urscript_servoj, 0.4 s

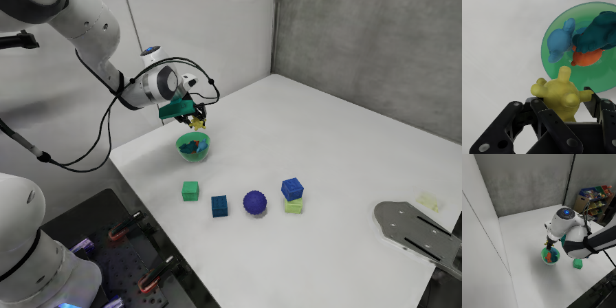R joints 45 37 -17 -114 -11 162 1, 598 296 162, 31 -7 -95, -62 74 -26, 55. Camera 175 -396 730, 48 55 -68, 73 -68 -4
servoj([0.7820, 0.6505, -0.2974, -1.9853, -0.1891, 2.8347, 0.0250])
rq_move(94)

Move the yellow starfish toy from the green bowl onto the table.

servoj([0.7853, 0.6429, -0.3013, -1.9956, -0.1942, 2.8506, 0.0331])
rq_move(212)
